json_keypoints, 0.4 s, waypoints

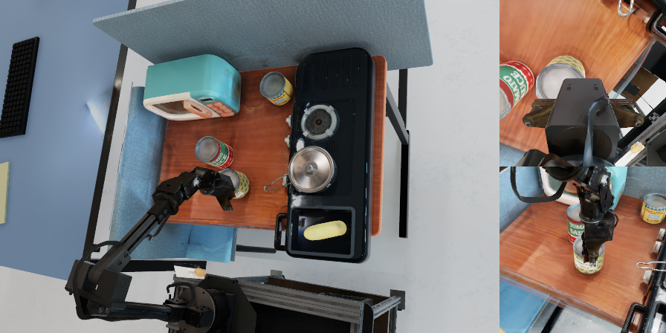R 260 -22 73, 2 0 -100, -86 -52 -2, 8. Camera 160 -499 892, 17 46 -87, 11 -89 -45
{"arm": {"points": [258.1, -21.7, 193.0, 272.6, -14.8, 73.3, 248.4, -29.5, 72.9]}}

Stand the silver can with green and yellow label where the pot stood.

{"arm": {"points": [253.9, -19.6, 177.4, 262.1, -13.9, 57.4, 245.1, -24.4, 57.4]}}
